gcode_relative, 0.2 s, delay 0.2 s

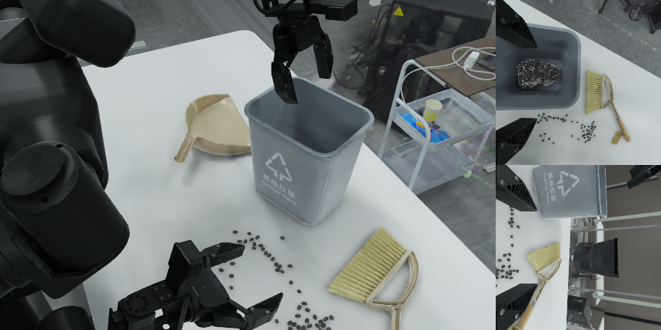R 267 -222 175, 96 14 -26, 14 -99 -2, 108. L 475 15 321, 14 -32 -94, -92 -39 0, 108. Camera 30 -604 872, 32 64 -70, 90 -44 1

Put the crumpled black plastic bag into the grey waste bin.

M2
